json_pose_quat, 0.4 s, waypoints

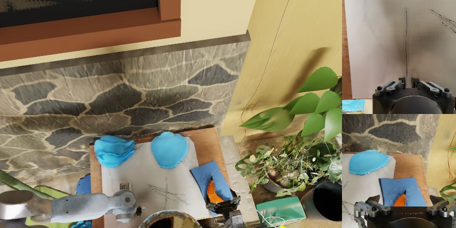R 295 -222 108, 80 10 -59, 13 -99 1, 103. L 238 161 25, -1 0 -100, 1 -100 0, 14. Camera 22 -5 1384, 47 -3 -88, -9 -100 -1
{"right": {"position": [0.295, -0.222, 0.108], "rotation": [0.026, -0.890, -0.060, -0.451], "gripper": 0.103}, "left": {"position": [0.238, 0.161, 0.025], "rotation": [0.000, 1.000, 0.006, -0.003], "gripper": 0.014}}

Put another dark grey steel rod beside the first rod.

{"left": {"position": [0.287, 0.029, 0.035], "rotation": [0.001, 0.997, -0.080, 0.001]}}
